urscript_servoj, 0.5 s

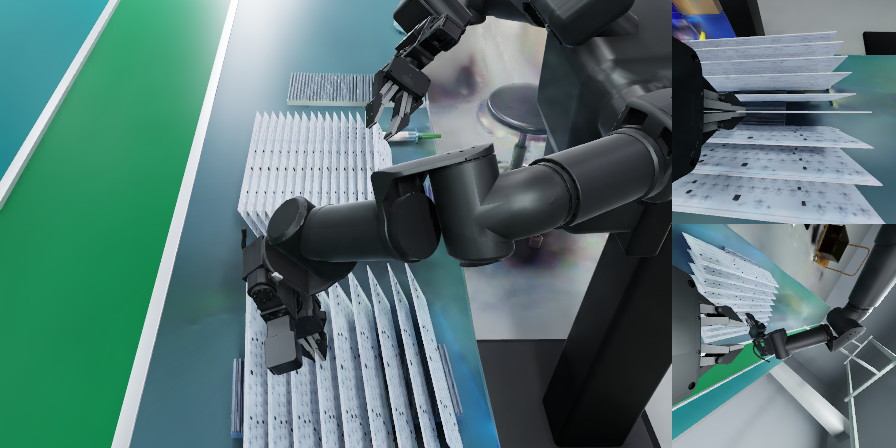R joints -45 -64 43 -150 -41 33 13, 344 7 388, 37 88 -30, 81 -16 56, 29. L joints -104 32 -133 -78 -136 -34 69, 453 262 116, -36 -3 -93, 93 8 -36, 3. Camera 431 902 983, -1 -74 -67, -100 1 0
servoj([-0.7825, -1.1110, 0.7500, -2.6230, -0.7162, 0.5730, 0.2271]) # right
rq_move(186) # right
servoj([-1.8071, 0.5577, -2.3153, -1.3675, -2.3773, -0.6010, 1.2043]) # left
rq_move(248) # left

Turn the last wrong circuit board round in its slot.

rq_move(183) # right
servoj([-1.7955, 0.5585, -2.3152, -1.3675, -2.3763, -0.6006, 1.1927]) # left
rq_move(255) # left
